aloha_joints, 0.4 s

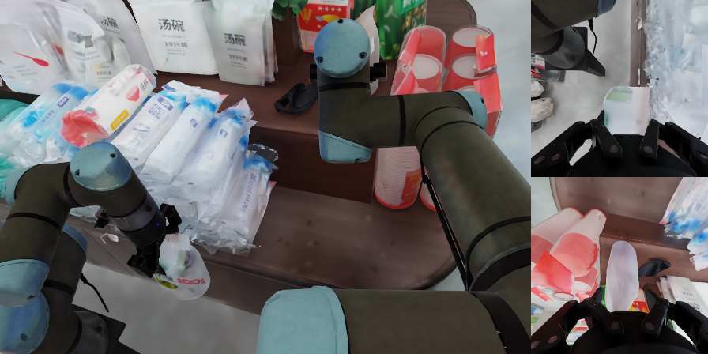R joints 104 -82 103 -156 -94 4, 634 -103 459, 69 11 -71, -16 99 0, 88. L joints 21 -121 136 -106 -91 21, 214 188 288, 0 0 -100, 100 0 0, 71. Camera -16 -232 980, 54 32 -78, 33 -93 -16
[0.360, -2.104, 2.382, -1.853, -1.580, 0.371, 0.81, 1.822, -1.433, 1.792, -2.721, -1.643, 0.069, 1.00]

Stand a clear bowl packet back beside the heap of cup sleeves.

[0.360, -2.104, 2.382, -1.853, -1.580, 0.371, 0.40, 1.821, -1.331, 1.757, -2.787, -1.648, 0.075, 1.00]
